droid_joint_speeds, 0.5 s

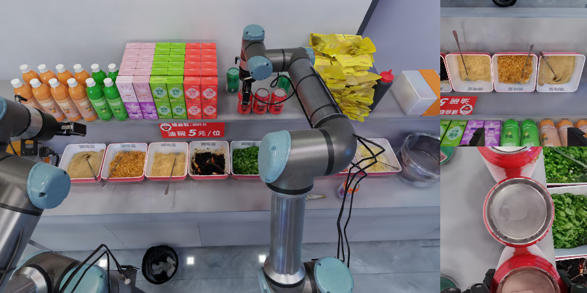R joints 95 -56 61 -95 -90 -78, 715 -159 345, 1 0 -100, -99 12 -1, 66. L joints 72 -127 112 -104 -81 -17, 377 410 546, 50 0 -87, -1 100 -1, 88. Camera -115 -7 1170, 57 -3 -82, -3 -100 2

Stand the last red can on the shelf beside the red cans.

[0.00, 0.00, -0.01, 0.02, 0.00, 0.00, 0.00, 0.00, 0.00, 0.00, 0.00, 0.00, 0.00, 0.00]
